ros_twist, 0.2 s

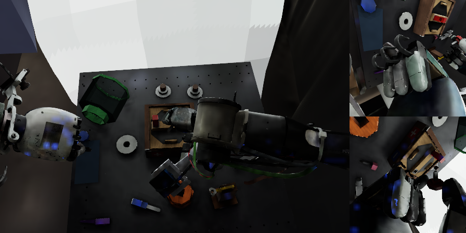R 464 7 136, 92 25 -30, 13 54 83, 25, tips 41 95 66, 43 44 72, 23 74 2, 36 73 -13, 47 71 -29. L 465 258 107, 1 15 -99, -6 -99 -15, 51, tips 34 -110 79, 31 -32 82, 25 -73 17, 41 -70 5, 56 -67 -8. Camera 160 47 690, 50 -6 -86, -13 -99 0

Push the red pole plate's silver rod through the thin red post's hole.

right_twist: {linear: {x: 0.046, y: -0.023, z: -0.003}, angular: {x: 0.22, y: 0.24, z: -0.64}}
right_gripper: {position: 0.000}
right_thumb: {thumb_x: 0.000, thumb_y: 0.000, thumb_z: 0.000}
right_index: {index_x: 0.000, index_y: 0.000, index_z: 0.000}
right_middle: {middle_x: 0.000, middle_y: 0.000, middle_z: 0.000}
right_ring: {ring_x: 0.000, ring_y: 0.000, ring_z: 0.000}
right_little: {little_x: 0.000, little_y: 0.000, little_z: 0.000}
left_twist: {linear: {x: 0.000, y: 0.000, z: 0.000}, angular: {x: 0.00, y: 0.00, z: 0.00}}
left_gripper: {position: 0.049}
left_thumb: {thumb_x: 0.000, thumb_y: 0.000, thumb_z: 0.000}
left_index: {index_x: 0.000, index_y: 0.000, index_z: 0.000}
left_middle: {middle_x: 0.000, middle_y: 0.000, middle_z: 0.000}
left_ring: {ring_x: 0.000, ring_y: 0.000, ring_z: 0.000}
left_little: {little_x: 0.000, little_y: 0.000, little_z: 0.000}
